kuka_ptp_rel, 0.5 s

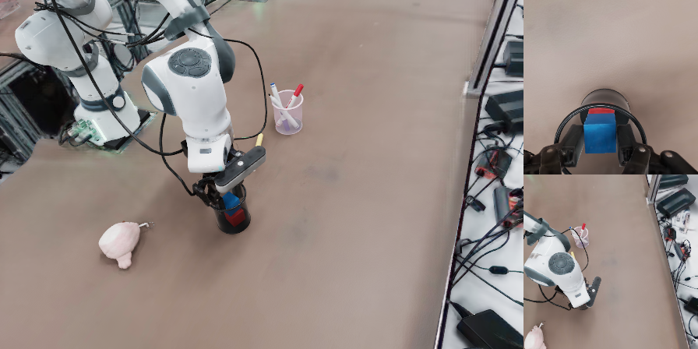R joints -5 17 -14 -128 6 144 -3, 513 -175 74, -1 0 -100, -33 -95 0, 35. Camera 883 -596 744, -37 57 -74, 90 43 -12

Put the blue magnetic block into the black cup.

PTP_REL {A1 0.01, A2 -0.20, A3 -0.03, A4 -0.01, A5 -0.10, A6 -0.16, A7 0.05}
GRIP(49.8)
